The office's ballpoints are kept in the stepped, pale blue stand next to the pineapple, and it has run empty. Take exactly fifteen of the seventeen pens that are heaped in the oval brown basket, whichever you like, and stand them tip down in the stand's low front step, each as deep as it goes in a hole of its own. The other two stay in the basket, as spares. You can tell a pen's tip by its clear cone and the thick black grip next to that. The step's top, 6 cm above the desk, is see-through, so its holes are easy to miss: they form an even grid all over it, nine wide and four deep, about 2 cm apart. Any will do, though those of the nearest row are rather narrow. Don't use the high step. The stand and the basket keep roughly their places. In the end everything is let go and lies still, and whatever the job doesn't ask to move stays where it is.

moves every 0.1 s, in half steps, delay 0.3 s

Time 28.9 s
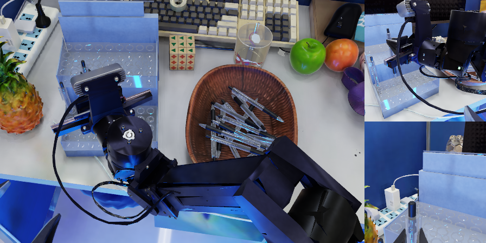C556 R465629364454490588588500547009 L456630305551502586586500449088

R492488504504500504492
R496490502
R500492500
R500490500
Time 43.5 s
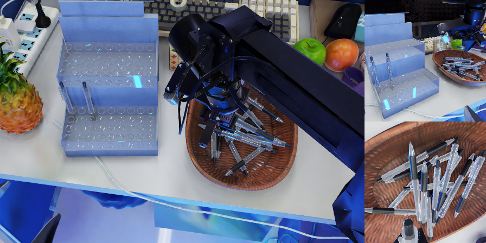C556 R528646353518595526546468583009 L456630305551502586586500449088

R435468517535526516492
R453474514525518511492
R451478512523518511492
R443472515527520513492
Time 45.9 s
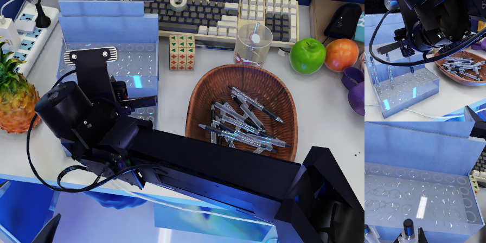C556 R476632363497535594599492506009 L456630305551502586586500449088

R495494512508504506492
R495492512506504504492
R499490512
R503488510
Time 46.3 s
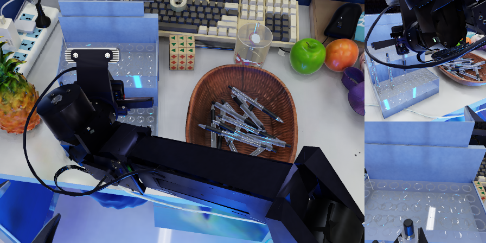C556 R474631365495529595600499505009 L456630305551502586586500449088

R504486506
R504486504
R504486504
R504490504
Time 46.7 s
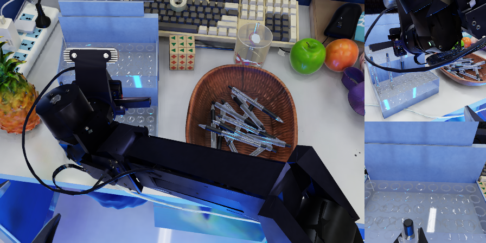C556 R473632365495529596600500505009 L456630305551502586586500449088

R502494502
R502496502
hold
hold
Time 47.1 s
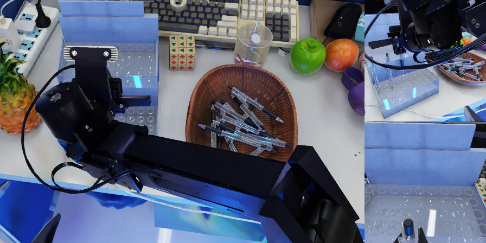C556 R474630366496528596600500504009 L456630305551502586586500449088

hold
R500504504498500500492
R500508508
R500516506
R498524502
R496520500
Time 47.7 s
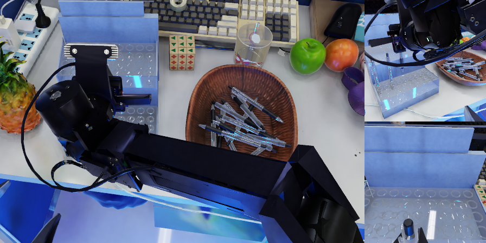C556 R474630367497527596600501503009 L456630305551502586586500449088

R496522498
R496522498
R496524500
R498524500
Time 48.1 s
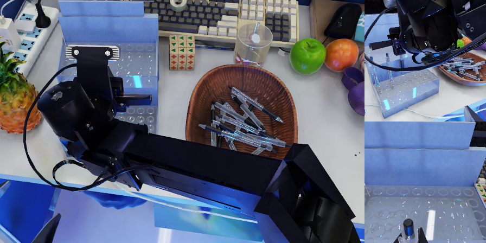C556 R474632367497527596600501503009 L456630305551502586586500449088

R498524500
R496524500
R496526498
R496526498
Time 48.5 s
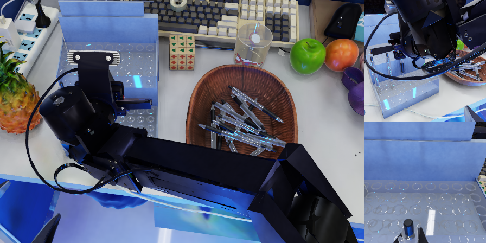C556 R474635367497527596600500502009 L456630305551502586586500449088

R496524498
R496518498
R496518500
R496520500
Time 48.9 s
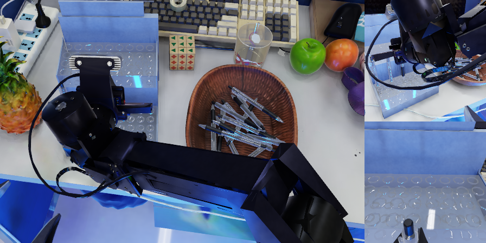C556 R474638367497527596600500502009 L456630305551502586586500449088

R498524500
R498526498
R496526498
R496524498
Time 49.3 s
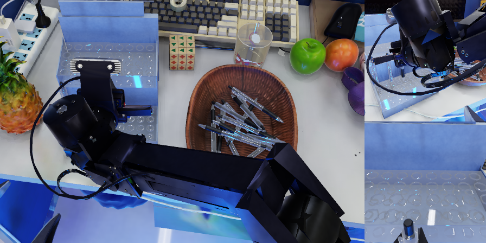C556 R474640367498527596600501502009 L456630305551502586586500449088

R496524498
R496524500
R496526500
R496518498496498500514
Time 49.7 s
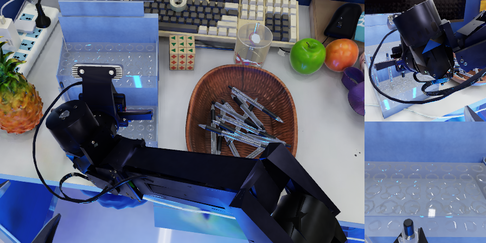C556 R474643367498527596600501502009 L456630305551502586586500449088

R496512498496498500513
R496508498498498500509
R496508498
R496508498
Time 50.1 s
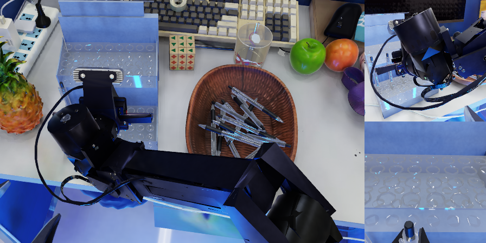C556 R474645368498528596600500502020 L456630305551502586586500449088

R496508498
R496506498
R498504498
R500504498
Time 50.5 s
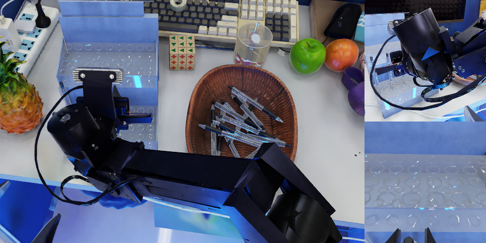C556 R474646368498528596600500502020 L456630305551502586586500449088

R500504498
hold
hold
hold
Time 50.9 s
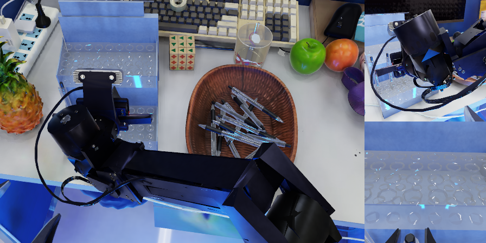C556 R474646367497529596600500503020 L456630305551502586586500449088

R501498488
R501496476498500502500
R508490470493504516500
R513482473488510529500
R523486477484514537500
R527494477480514537500
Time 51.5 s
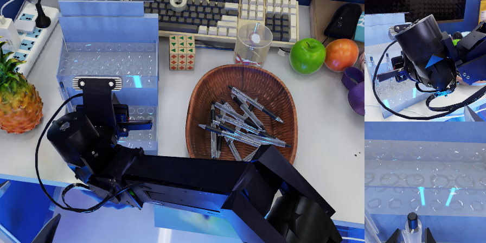C556 R474648364496531595600503504020 L456630305551502586586500449088

R537498482480516537500
R545498486480518537500
R556500495480520537500
R560502501480520535500
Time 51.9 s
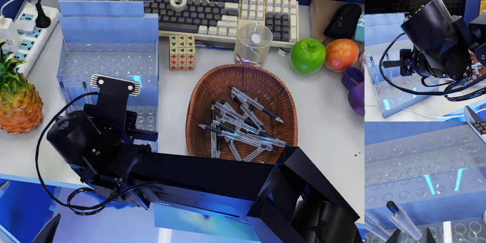C556 R478646359496540591596526493020 L456630305551502586586500449088

R562504507480520535500
R562504509480520535500
R560504511482522533500
R559504513482522533500
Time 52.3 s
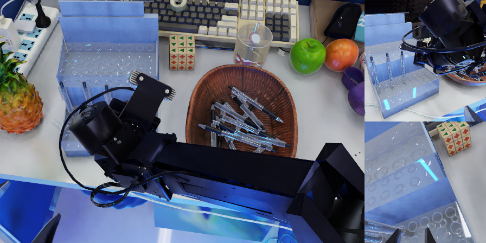C556 R490647359496552585585547475020 L456630305551502586586500449088

R559506513480524531500
R559506515480524531500
R559506515480524531500
R559506515480526531500
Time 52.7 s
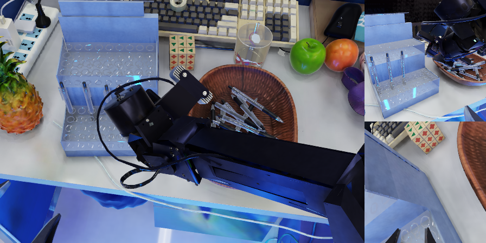C556 R500648362497560580570558459020 L456630305551502586586500449088

R557506515481526529500
R555506513479526527500
R551506513479528527500
R547502512481530527500
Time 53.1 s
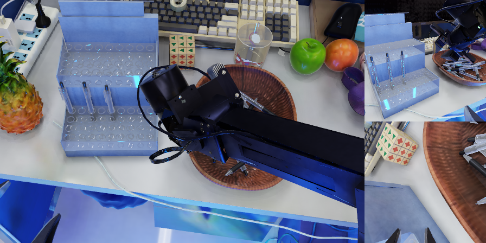C556 R510650365496568573549565442020 L456630305551502586586500449088

R543500512481530525500
R544502510481530525500
R542504508481530523500
R540508506479532523500
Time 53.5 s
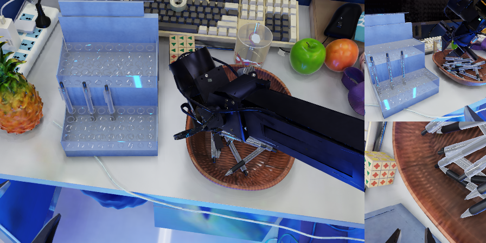C556 R519651368497577564526563426020 L456630305551502586586500449088

R536508506479532521500
R534510504479534521500
R532510502477534519500
R532508502477534519500
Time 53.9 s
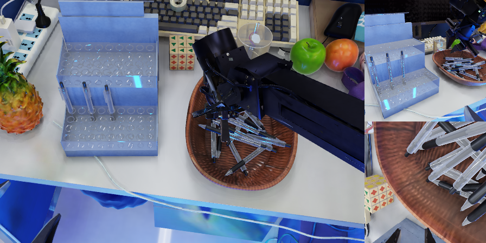C556 R526651370496583556500556417020 L456630305551502586586500449088

R530508500477534517500
R528508499477536515500
R526508497477536515500
R526508495477538515500
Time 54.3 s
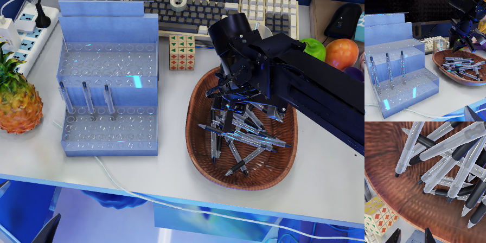C556 R532652372496589545472542414020 L456630305551502586586500449088

R524506495477538513500
R522506495477538511500
R522506493477538511500
R522506491475538511500
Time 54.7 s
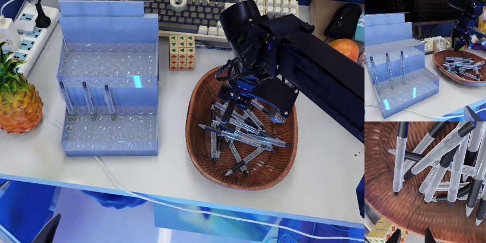C556 R535652373497593536451530418020 L456630305551502586586500449088

R522506491476540509500
R521506489476540507500
R519506487476540507500
R519506487476540507500
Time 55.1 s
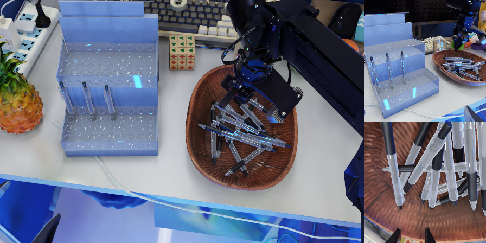C556 R538653374497597525431516430020 L456630305551502586586500449088

R519506487476540505500
R519504487476540503500
R519504485478532501500
R519504485482524501500
